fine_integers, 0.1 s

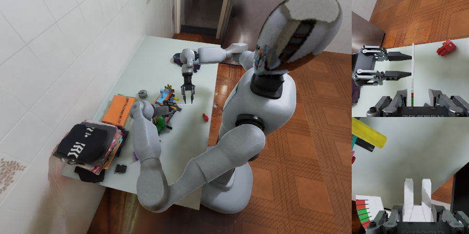R 314 -126 212, -33 69 -65, -86 -50 -9, 39. L 359 -24 267, -27 -75 -61, -35 67 -66, 32. Camera 134 540 1041, 21 -53 -82, -93 -38 0
31440,-12556,21204,-21720,11996,9292,3932,35928,-2375,26657,3095,-24922,11010,3181

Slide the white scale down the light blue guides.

31816,-12388,20436,-22223,11145,9320,0,35928,-2375,26657,3100,-24914,11000,3276
